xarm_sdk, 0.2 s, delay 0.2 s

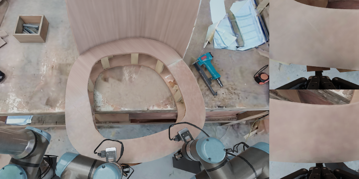R 86 -260 137, 0 0 -100, 42 -91 0, 0. L 18 51 132, 0 -1 -100, 5 -100 1, 0. Camera 80 -16 999, 34 -3 -94, -3 -100 2
right.set_servo_cartesian([86.1, -259.7, 136.6, -180.0, -0.1, 24.8])
right.set_gripper_position(0)
left.set_servo_cartesian([18.3, 50.6, 132.0, 179.5, 0.2, 3.1])
left.set_gripper_position(0)

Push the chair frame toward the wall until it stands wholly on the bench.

right.set_servo_cartesian([87.2, -259.5, 134.9, -180.0, -0.1, 24.8])
left.set_servo_cartesian([19.1, 51.6, 128.9, 179.7, 0.2, 3.0])
left.set_gripper_position(4)
